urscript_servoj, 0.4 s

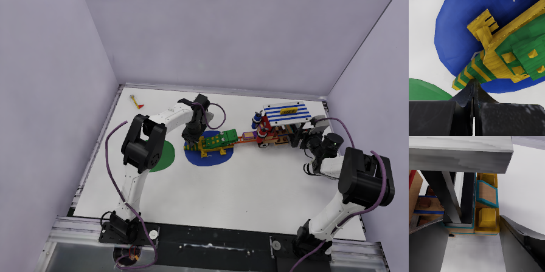R joints -16 106 39 50 -28 -11, 453 -349 90, 94 24 -26, 25 -97 1, 63. L joints -27 126 98 -52 1 0, 386 119 38, 14 -8 -99, -44 -90 1, 0. Camera -135 50 882, 56 2 -83, 7 -100 3
servoj([-0.2758, 1.8449, 0.6846, 0.8648, -0.4870, -0.1866]) # right
rq_move(79) # right
servoj([-0.4663, 2.2066, 1.7184, -0.9095, 0.0119, 0.0072]) # left
rq_move(255) # left

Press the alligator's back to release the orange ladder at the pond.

servoj([-0.3279, 1.8715, 0.7240, 0.8126, -0.5371, -0.2021]) # right
rq_move(193) # right
servoj([-0.4663, 2.2075, 1.7183, -0.9095, 0.0119, 0.0077]) # left
